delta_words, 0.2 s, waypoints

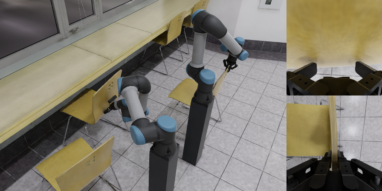R 731 1159 1823, -11 99 6, 81 12 -57, 10. L -324 1469 1671, -68 60 42, 52 0 85, 85. Camera 1249, 0 62 78, 100 0 0

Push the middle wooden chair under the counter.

R right 25 up 5 near 10 tipaway 1 cw 3 close 10 L left 20 away 10 ccw 1
